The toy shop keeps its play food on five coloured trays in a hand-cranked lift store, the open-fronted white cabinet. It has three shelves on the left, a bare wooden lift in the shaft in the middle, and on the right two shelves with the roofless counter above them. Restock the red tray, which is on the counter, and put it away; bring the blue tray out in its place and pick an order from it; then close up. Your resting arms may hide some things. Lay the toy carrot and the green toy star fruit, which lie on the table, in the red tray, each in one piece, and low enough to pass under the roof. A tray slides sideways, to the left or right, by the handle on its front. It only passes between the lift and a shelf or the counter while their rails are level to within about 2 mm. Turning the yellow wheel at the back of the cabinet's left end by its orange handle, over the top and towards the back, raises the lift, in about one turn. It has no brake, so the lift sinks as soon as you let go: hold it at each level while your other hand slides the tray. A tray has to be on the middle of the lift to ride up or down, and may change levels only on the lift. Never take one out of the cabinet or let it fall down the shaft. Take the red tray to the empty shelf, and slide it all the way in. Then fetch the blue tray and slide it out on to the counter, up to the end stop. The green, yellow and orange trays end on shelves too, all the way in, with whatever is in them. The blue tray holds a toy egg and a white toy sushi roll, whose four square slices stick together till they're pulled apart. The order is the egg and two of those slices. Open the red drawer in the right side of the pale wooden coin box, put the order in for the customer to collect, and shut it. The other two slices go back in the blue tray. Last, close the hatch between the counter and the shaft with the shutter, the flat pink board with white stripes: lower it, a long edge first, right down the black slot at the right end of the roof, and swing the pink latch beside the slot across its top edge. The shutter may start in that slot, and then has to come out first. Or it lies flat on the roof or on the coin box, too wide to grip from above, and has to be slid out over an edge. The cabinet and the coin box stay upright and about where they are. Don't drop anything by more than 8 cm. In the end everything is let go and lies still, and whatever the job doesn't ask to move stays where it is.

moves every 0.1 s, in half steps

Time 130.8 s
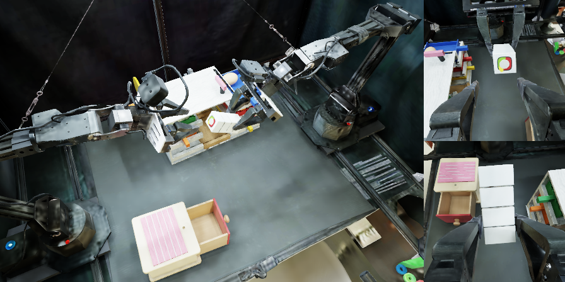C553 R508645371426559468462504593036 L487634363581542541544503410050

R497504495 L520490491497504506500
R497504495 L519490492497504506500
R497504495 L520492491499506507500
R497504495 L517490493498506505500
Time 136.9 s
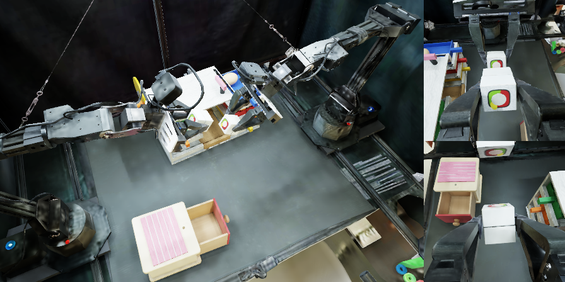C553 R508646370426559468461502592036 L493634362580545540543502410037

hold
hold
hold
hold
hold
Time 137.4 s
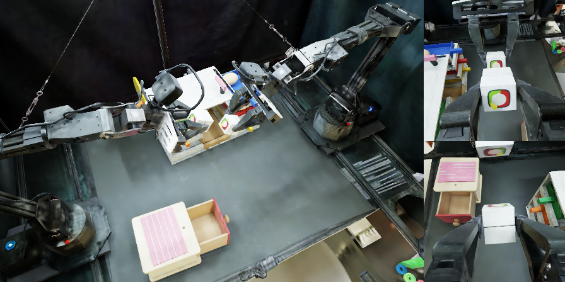C553 R508646370426559468461502592036 L493633362580544540543503410037

hold
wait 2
R505502518503500496500 L481512481497500506500
R510506536505502493500 L462522459491500514500
R511504546505504493500 L452528448491500516500
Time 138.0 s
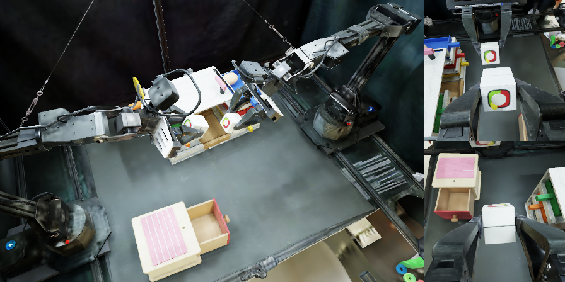C553 R509646372427561469461501592036 L489635358579548538542503409037

R512508552506504490500 L448530446490500519500
R515512553508504489500 L446532445491500521500
R516512551506504490500 L449532450491500521500
R519514560507504487500 L451530451491500521500
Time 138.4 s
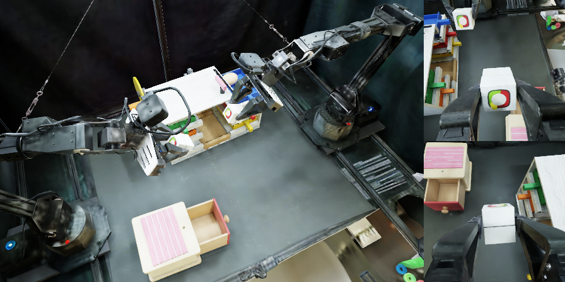C553 R511646381430566472463500593036 L481640348573559534541503409037

R523518574509502484500 L451530456492500520500
R525520584510504481500 L450534454491502521500
R521516564506504486500 L462526468494500514500
R521518561506504486500 L462526468494498514500
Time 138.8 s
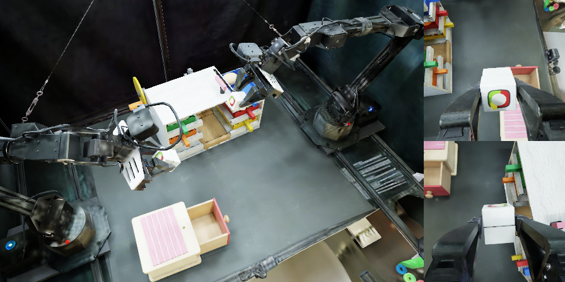C553 R514648393436573477464497593036 L473644340568567531540502408037

R526520566505502484500 L457530462493500517500
R526520579506502481500 L453532455492502520500
R520518562503504485500 L464526467494500514500
R519516558503502485500 L462526466493500517500
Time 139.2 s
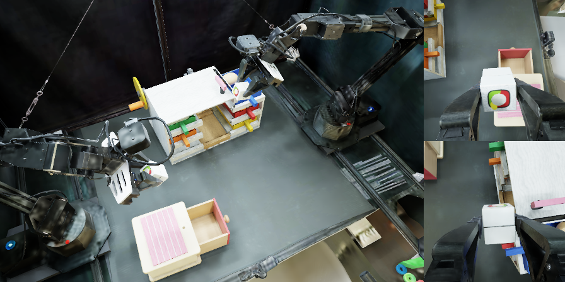C553 R518650405442579481465497594036 L466647333562574527539501408037

R521516561503498485500 L456528464494500519500
R524516578505500484500 L450532457493502522500
R514510560503502489500 L464526467495502516500
R514512556501500488500 L462526468495502516500
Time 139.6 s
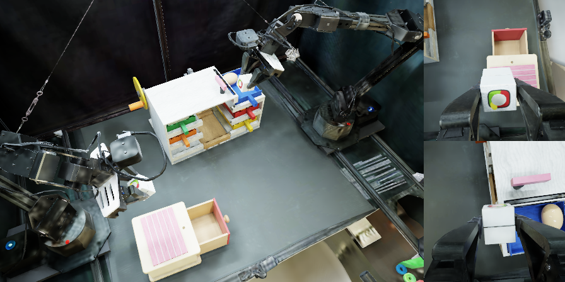C553 R522653417450585483464497593036 L459651326556580522537501407037

R514518560501496486500 L455528463493500517500
R514520572503498485500 L452532457494502519500
R511516558501500488500 L462526466496502518500
R507520544499498489500 L467524472497500515500
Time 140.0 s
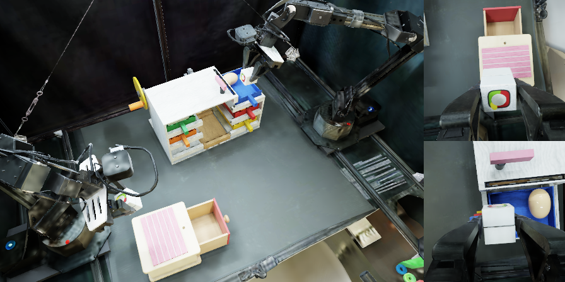C553 R525656427457589484462498592036 L452655319549585518535499406037

R505522536499498489500 L470522478499498514500
R504522534497498490500 L473520478498500513500
R503518528498498492500 L475518484499500512500
R503514523497498495500 L480516488501500511500
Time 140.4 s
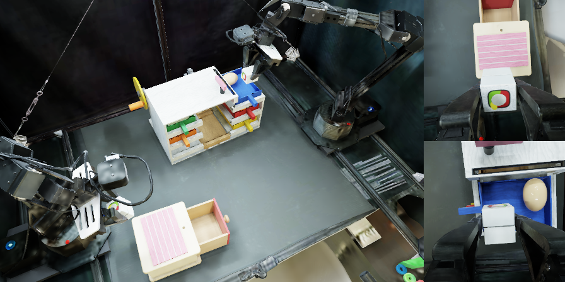C553 R526660433462591484461500592036 L448657315545588516534499406037

R502512517 L483514489500500509500
R500512513498498496500 L486514491500498509500
R502512512497498495500 L487514493502498508500
R502512512499498494500 L487512493502498508500
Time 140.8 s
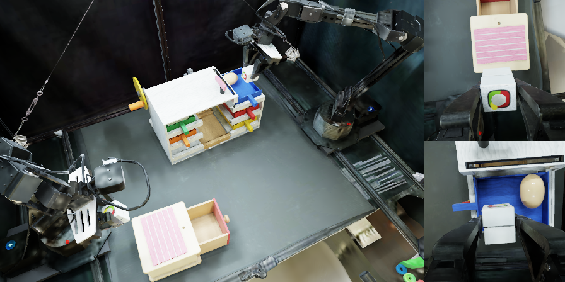C553 R527661435464592483459501591036 L446657313543589514534499406037

R502512512 L486514491502500508500
R499508512498498496500 L490512494502500508500
R499506507 L493512499501498506500
R499504503 L496510502
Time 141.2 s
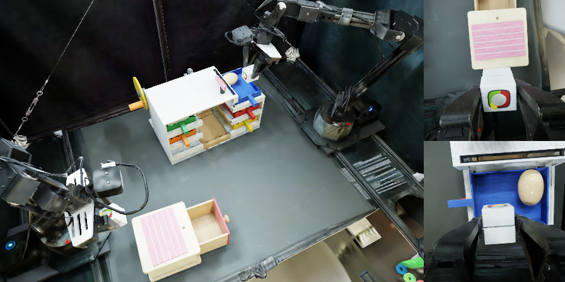C553 R527663437465592483459501591036 L445658312541590513533499406037

L496508502
L497508504
L499508503
L499506503
L499506503
L499506503
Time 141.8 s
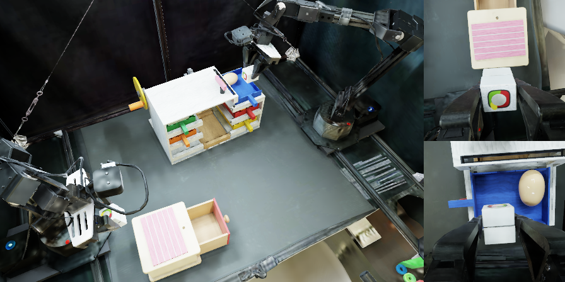C553 R527663437466592482459502591036 L444658312541590513533499406037

L499508503
L499506503
L499506503
L499506503
L499506503
L499506503
L499506503
L499506503
L499504503
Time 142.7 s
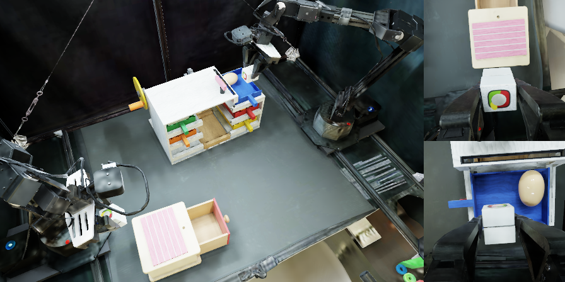C553 R527663437466592482459502591036 L444659312540590514534500406037

L499504503
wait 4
R494516494
R489532488
R491544487502498499500
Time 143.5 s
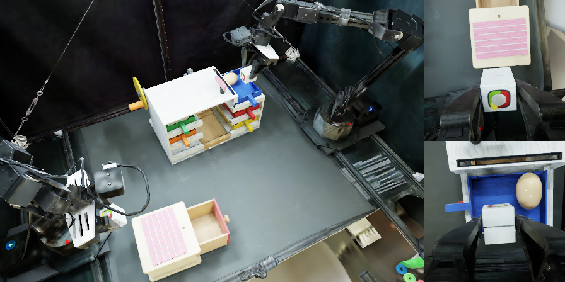C553 R525665437464592483459501591036 L444659312540591515534500406037

R496550484
R501548488
R503548489
R505546493
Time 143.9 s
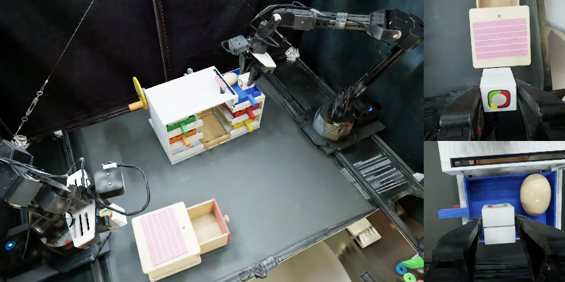C553 R524671436464592484459500591036 L444659312540591515534500406037

R506544490
R506532490498498496514
R506520490498498496510
R506514490498498496505
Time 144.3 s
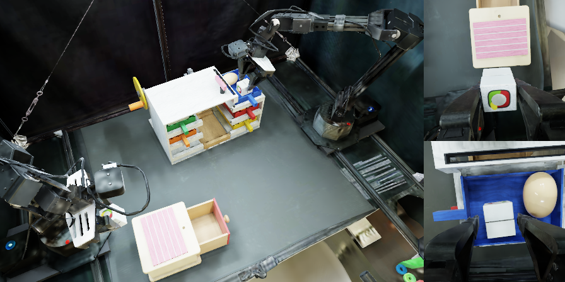C553 R524674436464592483459501591047 L444659312540591515534500406037

R506512490
R506512490
R506512490
R504480498
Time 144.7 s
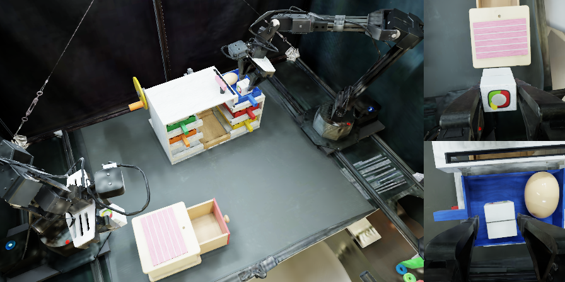C553 R525674436465592483459501591046 L444659312540591515534500406037

R501446506500498500500
R496438531
R494450548501498502500
R495464555
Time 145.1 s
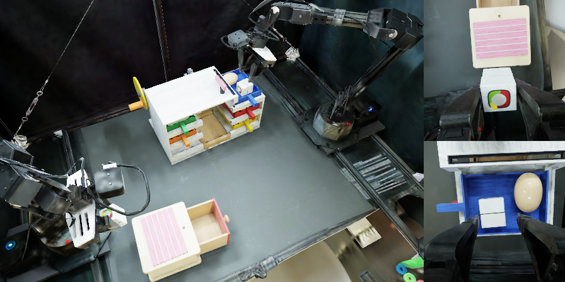C553 R525667440466592482457502590046 L444659312540591515534500406037

R495474546500500500506
R494478540501498502506
R494482531
R496482527
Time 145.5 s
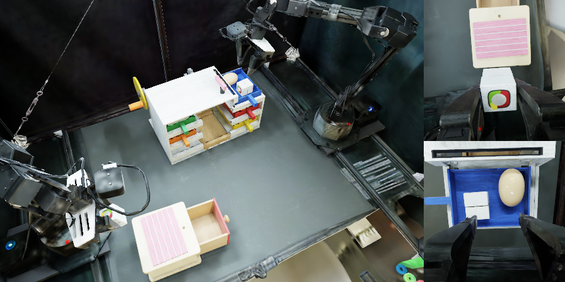C553 R524664446467592481455502589051 L444659312540591515534500406037

R496484522
R498484522
R497488520
R498488522501500502500
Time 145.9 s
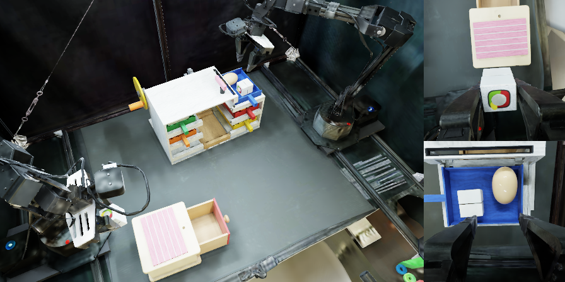C553 R523663449467592481455502589051 L444659312540591515534500406037

R497486520
R497486515
R498490510
R499490507
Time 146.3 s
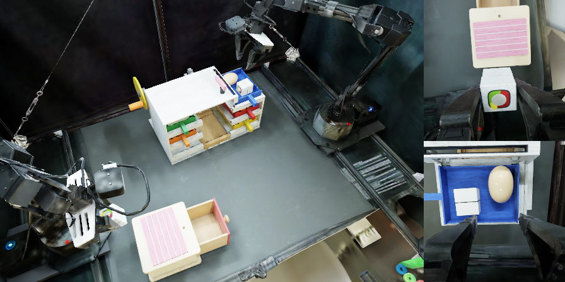C553 R523663450467592481455502589051 L444659312540591515534500406037

R499490507
R498492505
R498492505
R500492504
R498492505
R498492505
R498492505
R498492505
R498492505
R500492504
R502496504
R501496502
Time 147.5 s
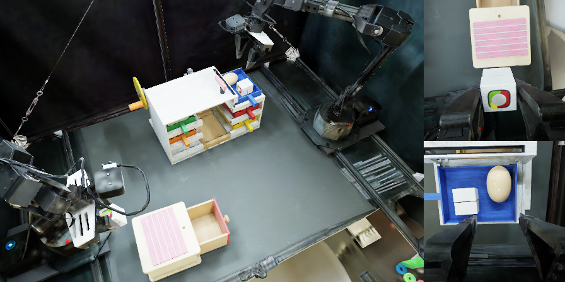C553 R523662451466592481455502589051 L444659312540591515534500406037

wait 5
R500496500
hold
R482510492
R464518483
R451528476
R446530472
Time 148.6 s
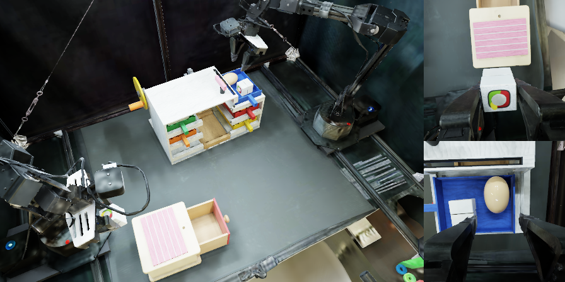C553 R518665449465592481456502590051 L444659312540591515534500406037

R456534478
R467536481
R482538487
R494542489
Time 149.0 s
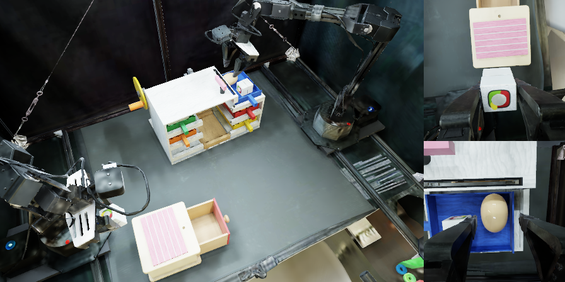C553 R512669447464592482456500590051 L444659312540591515534500406037

R505532484
R511520478
R508522477
R507528483
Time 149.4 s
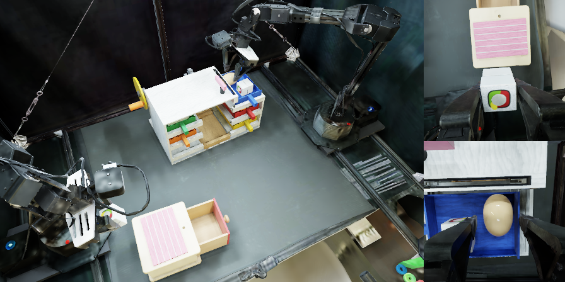C553 R513673446465592482456501590051 L444659312540591515534500406037

R506530486
R505530488
R505522488499498498494
R507520487499498498494
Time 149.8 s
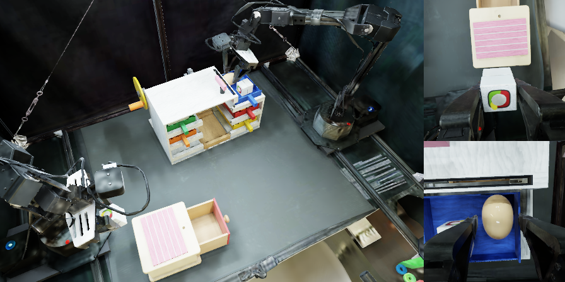C553 R512675446463591483457499590048 L444659312540591515534500406037

R509520486498496496487
R509518486497496495487
R510518485497498495487
R509520486497498495487
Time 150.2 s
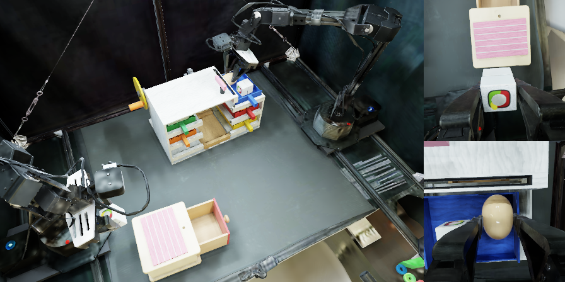C553 R512675446463591483456499590036 L444659312540591515534500406037

R509520486497498495494
R510518485497498495494
R510498488497498495494
R507476487497498495504
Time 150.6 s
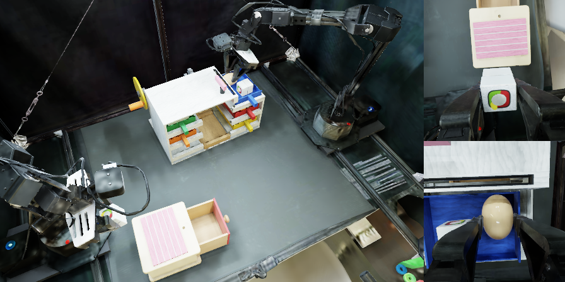C553 R513674446464591482456500590036 L444659312540591515534500406037

R507456492
R505442497
R511432503
R517426507
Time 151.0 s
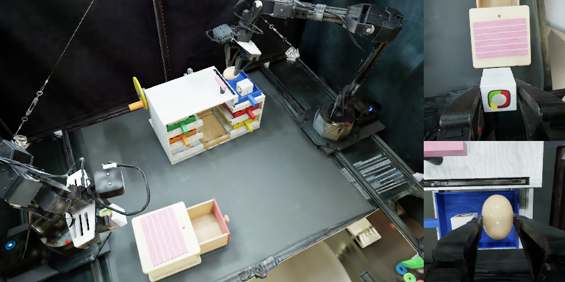C553 R514665446466592480455502589036 L444659312540591515534500406037

R514450509
R506472503
R502488499
R504494498
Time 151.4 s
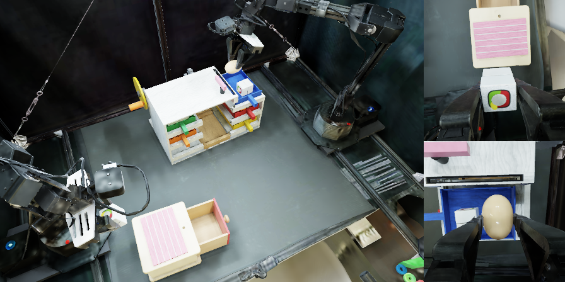C553 R515661446466592481455502589036 L444659312540591515534500406037

R502494499
R503494501
R502494499
R502496499
R502494499
R502494499
R502496499
R502494499
R502496499
R502494499
R502494499
R502494499
R502496499
R502494499
R502496499
R502496499
R502494499
R502496499
R502494499
R504496498
R502496499
R502472461
R501450422502502504500
R496444400
R495454401500494504500
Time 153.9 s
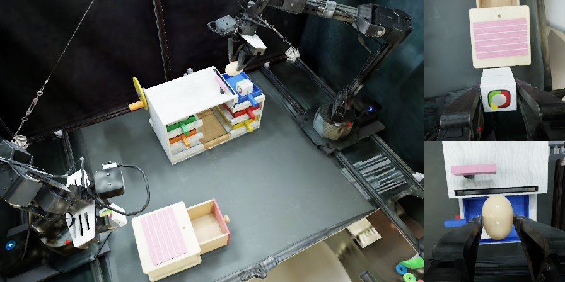C553 R515654435464592481457502590036 L444659312540591515534500406037

R495462414
R493472420500498500500
R491480414
R488484414
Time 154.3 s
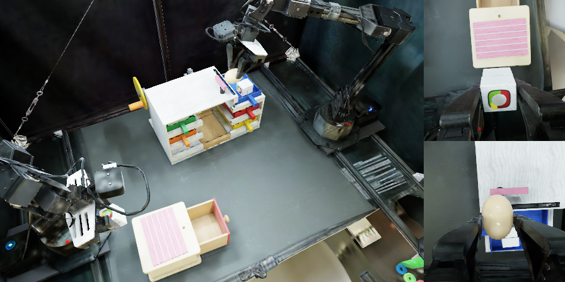C553 R513650421465592481457502590036 L444659312540591515534500406037

R486492414500496500500
R482498415499498498500
R482504415
R481508413501498497500
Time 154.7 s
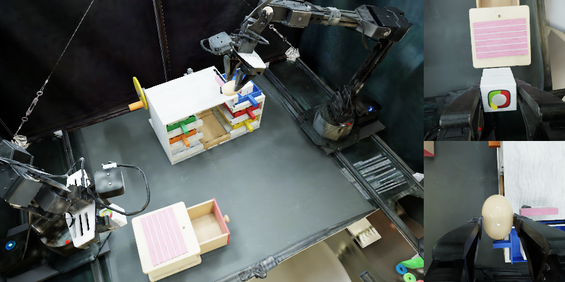C553 R511650407466592480457504590036 L444659312540591515534500406037

R481512413
R480514416
R481518417502498499500
R480518416
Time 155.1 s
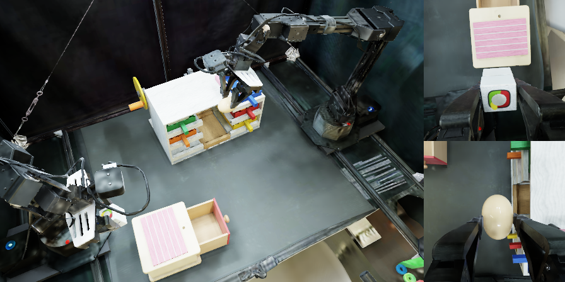C553 R508652393468593481457504590036 L444659312540591515534500406037

R483520416
R483520416503498501500
R483522416
R483524416
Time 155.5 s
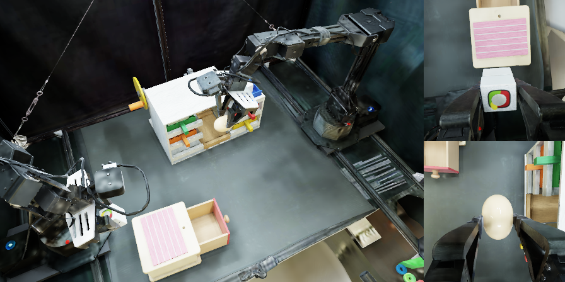C553 R505657379469593481457504590036 L444659312540591515534500406037

R483524418501500502500
R483526418
R483524418
R484522415503500505500
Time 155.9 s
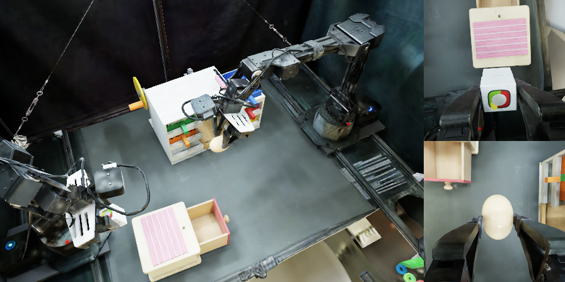C553 R502662366469593482459504591036 L444659312540591515534500406037

R487524416501500506500
R488524418501500506500
R486526419501500506500
R486524419499500507500
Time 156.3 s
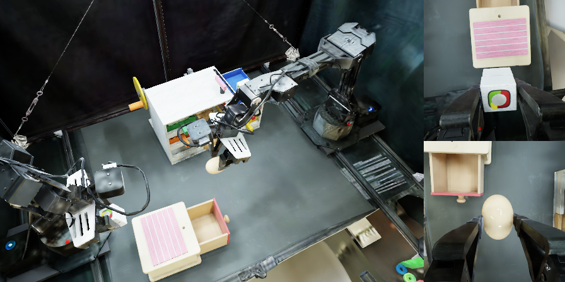C553 R499668352467593483460502592036 L444659312540591515534500406037

R488524418499500507500
R490524417499500507500
R489524420498500510500
R489522424498500510500
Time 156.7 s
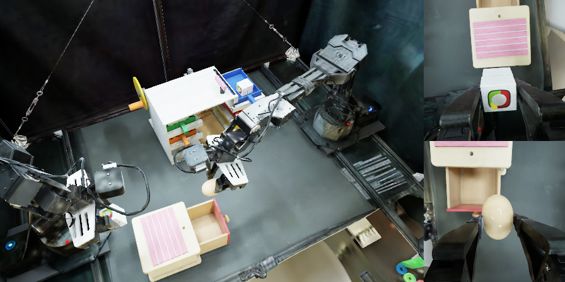C553 R497674339465592483461502592036 L444659312540591515534500406037

R495510444499500507500
R495510457499500507500
R495510464501502506500
R496512466501502506500
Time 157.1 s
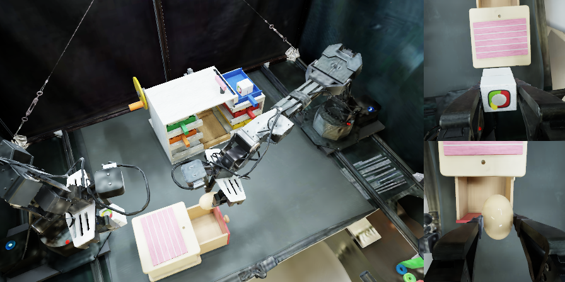C553 R495678333463592484463501593036 L444659312540591515534500406037

R500508466501500506500
R502504470499500507500
R500498475499500507500
R499496478499500507500
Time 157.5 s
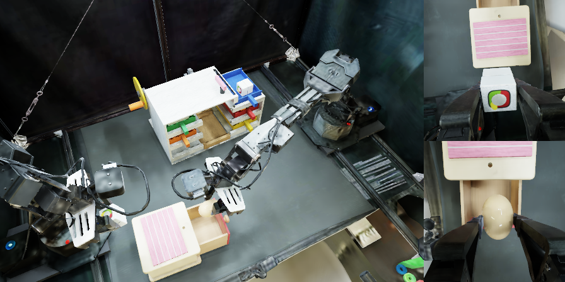C553 R495681329462591485464500593036 L444659312540591515534500406037

R499498478
R500496479
R501496477
R503492480
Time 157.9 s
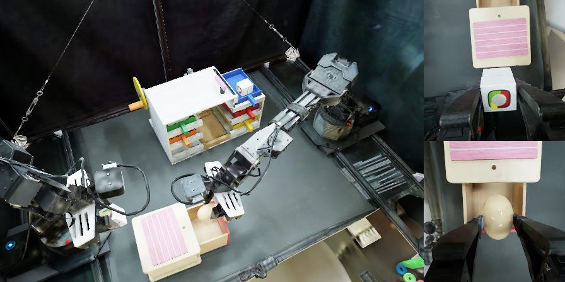C553 R495683327462591486464500593036 L444659312540591515534500406037

R503486485
R503484489
R504484491
R504486491
R504486491
R504484491
R504486491
R504486491
R504486491
R504486491
R503484489
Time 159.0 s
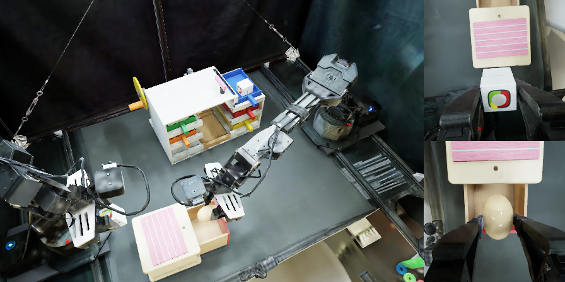C553 R495683326461591486464499593036 L444659312540591515534500406037

R505486493
R502486495
R501488497
R502490499
R500488500
R499486498
R502488499
R500488500
R500490500
R500488500
R500490500
R500490500
R502490499
R500490500
R494512501500502500500
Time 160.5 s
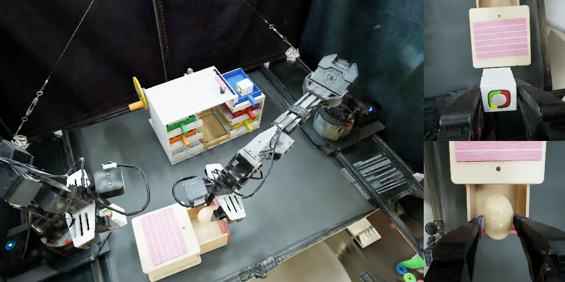C553 R495683326460591485464499593036 L444659312540591515534500406037

R490536503502502499500
R487554505503504496500
R487568509504504495500
R490570510504502495500
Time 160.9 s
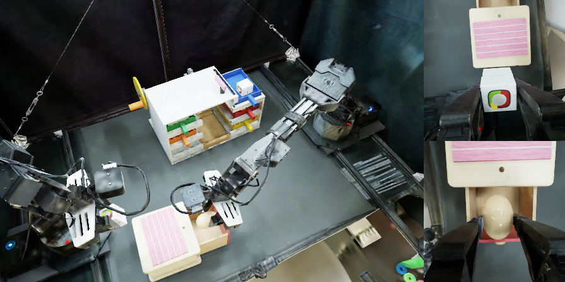C553 R494690324461591486464499593036 L444659312540591515534500406037

R491568514
R490562512
R490562512502502499500
R484558513500504504500
